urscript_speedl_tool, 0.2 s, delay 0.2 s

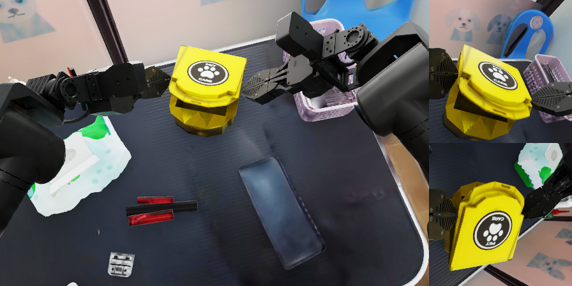R 68 719 390, -64 76 11, 17 0 99, 0. L -104 720 417, 51 67 53, 18 52 -83, 0. Camera 827, 0 93 37, 100 0 0

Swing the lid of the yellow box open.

speedl(in_tool([-0.046, -0.033, 0.049, 0.00, 0.00, 0.00]), a=5) # right
rq_move(255) # right
speedl(in_tool([-0.041, 0.047, 0.044, 0.00, 0.00, 0.00]), a=5) # left
rq_move(255) # left
